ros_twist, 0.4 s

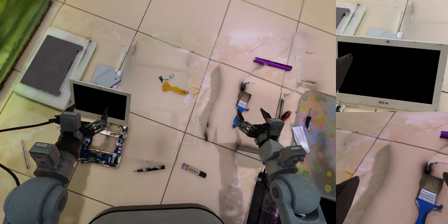R 408 -353 200, 84 1 -54, 2 -100 2, 90. L 418 211 233, 81 -11 -58, -13 -99 0, 101. Camera 301 -3 793, 17 -7 -98, -2 -100 7

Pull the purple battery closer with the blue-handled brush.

right_twist: {linear: {x: -0.099, y: -0.052, z: -0.199}, angular: {x: 0.02, y: -0.11, z: -0.98}}
right_gripper: {position: 0.060}
left_twist: {linear: {x: 0.000, y: 0.000, z: 0.000}, angular: {x: 0.00, y: 0.00, z: 0.00}}
left_gripper: {position: 0.101}
